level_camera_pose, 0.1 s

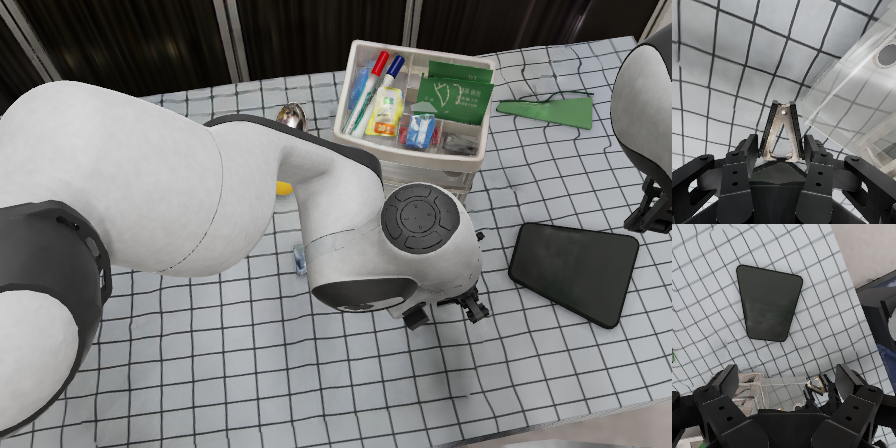R 331 555 320, 1 100 2, -26 2 -97, 85. L 176 779 290, 31 94 15, -46 1 89, 41. Camera 880, 0 89 45, 100 0 0
R583639330501600502474502403085 L544695322531594515454501589041

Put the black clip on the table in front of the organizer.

L549697316531594515454501589001
